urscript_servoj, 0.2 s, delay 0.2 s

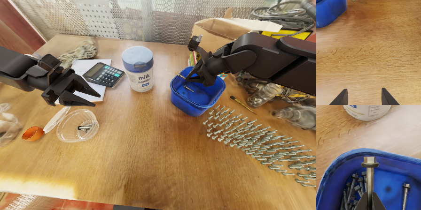R joints -72 47 79 -119 -77 -6 57, 506 -78 142, 27 53 -80, 90 -43 2, 5. L joints 74 -79 -86 108 63 -64 -10, 382 233 154, -9 -83 -55, -99 10 0, 32. Torso joints 124. Base. Camera 218 26 410, 52 2 -85, 6 -100 1
servoj([-1.2637, 0.8182, 1.3858, -2.0733, -1.3381, -0.0988, 0.9951]) # right
rq_move(243) # right
servoj([1.2883, -1.3748, -1.4963, 1.8924, 1.0955, -1.1148, -0.1802]) # left
rq_move(173) # left
set_torso([0.124])
set_base([0.000, 0.000, 0.0000])

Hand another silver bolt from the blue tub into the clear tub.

servoj([-1.1839, 0.7315, 1.3544, -2.1371, -1.2930, -0.1334, 0.9442]) # right
rq_move(255) # right
servoj([1.3122, -1.2667, -1.5086, 1.8933, 1.1798, -1.0453, -0.2383]) # left
rq_move(169) # left
